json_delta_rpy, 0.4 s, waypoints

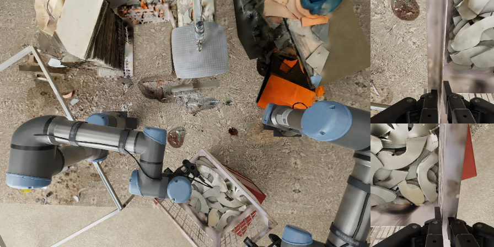R -524 -222 636, -19 18 -97, -72 -70 1, 8. L -258 108 605, -18 18 -97, -72 -70 1, 9. Camera -1 -3 1437, 0 7 -100, 0 -100 -7

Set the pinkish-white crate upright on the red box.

{"right": {"position": {"x": -22.3, "y": -89.7, "z": -15.3}, "rotation": {"roll": 0.2, "pitch": -0.2, "yaw": 10.5}, "grip": 0.00}, "left": {"position": {"x": -87.3, "y": -46.9, "z": -13.2}, "rotation": {"roll": 0.1, "pitch": 0.0, "yaw": 10.7}, "grip": 0.00}}
